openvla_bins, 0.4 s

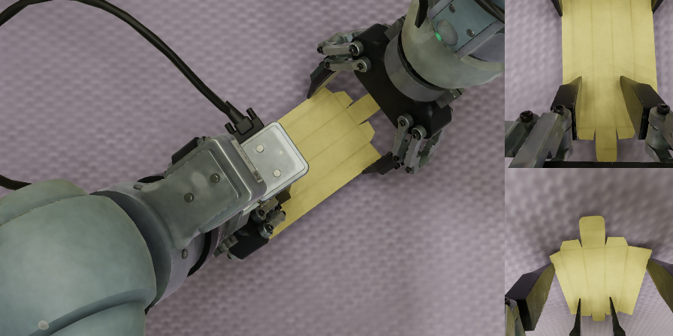R 75 -31 704, -34 32 88, 58 81 -7, 77. L 17 2 695, 39 -19 90, 57 82 -7, 33. Camera 706, 0 -9 -100

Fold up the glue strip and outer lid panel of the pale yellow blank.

127 128 127 128 127 128 232 128 128 128 128 128 128 83
